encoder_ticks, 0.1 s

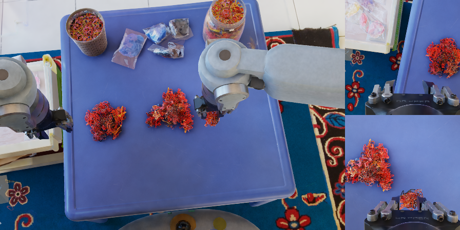R joints 16 51 -66 107 158 -19 78, 380 -97 97, 0 0 -100, 0 -100 0, 30. L joints -21 -24 67 -112 -159 29 -73, 369 270 123, 0 0 -100, 19 -98 0, 52. Camera 117 26 994, 29 -3 -96, -11 -99 0
2231,2631,1296,3267,3848,1833,2941,30,1807,1772,2814,771,233,2381,1215,52

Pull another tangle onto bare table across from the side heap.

2232,2632,1296,3267,3849,1834,2941,24,1807,1772,2814,771,233,2381,1215,52
